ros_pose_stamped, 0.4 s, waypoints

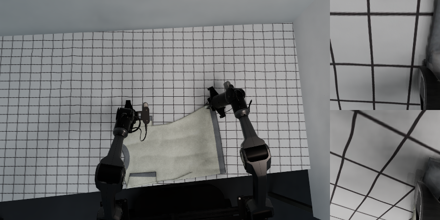R 461 -143 20, -3 36 -93, -93 -36 -11, 12. L 420 221 17, 9 1 -100, -100 -1 -9, 12. Camera 240 65 1461, 14 0 -99, -4 -100 0
right_pose: {position: {x: 0.4605, y: -0.1430, z: 0.0199}, orientation: {x: -0.817, y: 0.547, z: 0.113, w: 0.145}}
right_gripper: {position: 0.0120}
left_pose: {position: {x: 0.4201, y: 0.2211, z: 0.0174}, orientation: {x: -0.710, y: 0.703, z: -0.027, w: 0.035}}
left_gripper: {position: 0.0120}

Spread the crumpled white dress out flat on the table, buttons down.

right_pose: {position: {x: 0.4567, y: -0.1436, z: 0.0438}, orientation: {x: -0.817, y: 0.546, z: 0.112, w: 0.146}}
right_gripper: {position: 0.0000}
left_pose: {position: {x: 0.4169, y: 0.2212, z: 0.0442}, orientation: {x: -0.709, y: 0.704, z: -0.031, w: 0.041}}
left_gripper: {position: 0.0000}
